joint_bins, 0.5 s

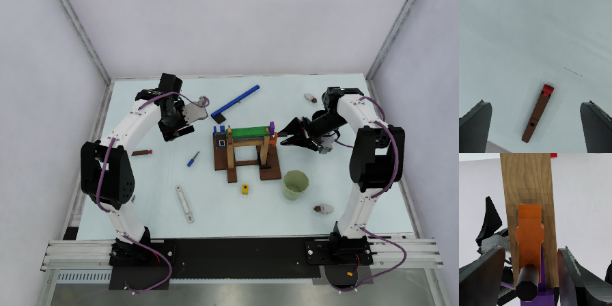R joints 1 111 86 -75 -49 85, 329 -151 159, -12 76 -64, -99 -7 10, 34. L joints -15 103 86 -53 -2 55, 393 234 130, 35 -7 -94, -89 -35 -31, 60. Camera -185 7 961, 50 2 -87, 0 -100 -3

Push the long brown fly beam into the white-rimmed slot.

128 128 128 128 128 128 105 145 164 136 107 94 171 179
